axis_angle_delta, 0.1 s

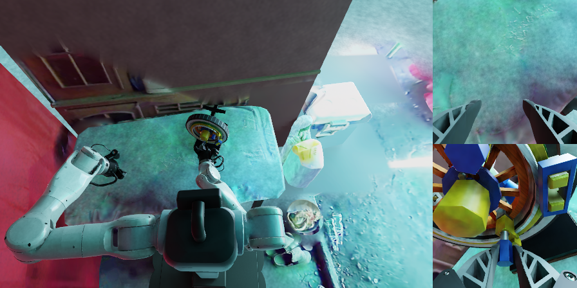R 528 -6 107, 93 5 -36, -23 -68 -70, 19. L 350 380 213, 26 -22 -94, -64 -77 0, 51. Camera -169 -33 1320, 50 -3 -86, -5 -100 0

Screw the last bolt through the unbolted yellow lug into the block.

right position: 0.0 0.0 0.0; rotation: -0.21 -0.46 -0.86 0.1; gripper: 0.7
left gripper: 5.2
